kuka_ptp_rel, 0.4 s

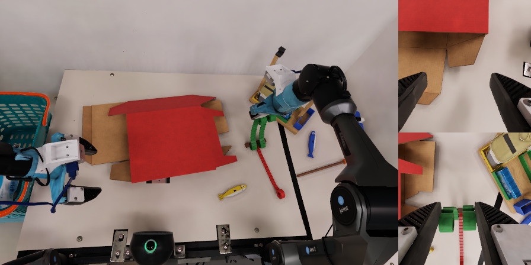R joints -4 93 -77 6 63 -19, 374 -277 137, 28 8 -96, 25 -97 0, 50. L joints 15 75 -39 -42 66 117, 221 200 89, 16 -59 -79, -98 -19 -5, 92. Camera 2 -1 711, 47 -12 -88, -5 -99 10

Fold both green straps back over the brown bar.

R: PTP_REL {A1 2.19, A2 13.59, A3 -5.46, A4 -0.73, A5 -6.50, A6 2.02}
R: GRIP(39.2)
L: GRIP(92.2)
